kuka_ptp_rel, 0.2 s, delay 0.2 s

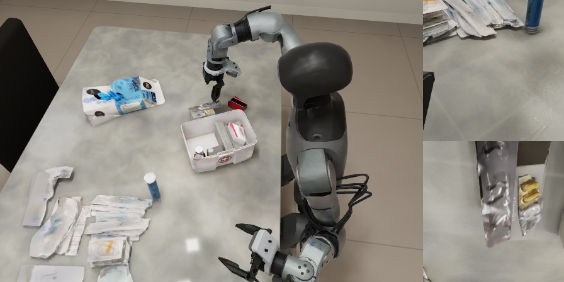R joints -117 -71 105 16 -85 -70 -18, 301 -220 130, 10 6 -99, -43 90 1, 77. L joints 11 19 78 -42 -22 49 -82, 158 287 172, 91 -32 -27, -33 -94 -2, 82. Camera 162 513 908, 10 -56 -82, -98 -18 0

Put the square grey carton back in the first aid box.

R: PTP_REL {A1 1.51, A2 2.51, A3 0.10, A4 1.97, A5 -0.24, A6 1.27, A7 -0.90}
R: GRIP(68.6)
